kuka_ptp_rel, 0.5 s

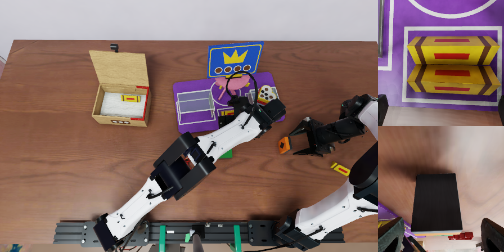R joints -30 115 74 -70 -26 55, 276 -330 67, -4 53 -85, -100 0 5, 65. L joints -55 145 122 -57 -25 -60, 365 -131 34, 43 13 -89, 14 -99 -7, 93. Camera 67 36 793, 35 -1 -94, 0 -100 1

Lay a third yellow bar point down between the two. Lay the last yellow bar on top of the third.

R: PTP_REL {A1 -3.58, A2 3.33, A3 5.37, A4 -4.52, A5 5.64, A6 -13.98}
R: GRIP(94.6)
L: PTP_REL {A1 0.60, A2 -3.06, A3 7.96, A4 -10.49, A5 -0.18, A6 0.89}
L: GRIP(94.2)
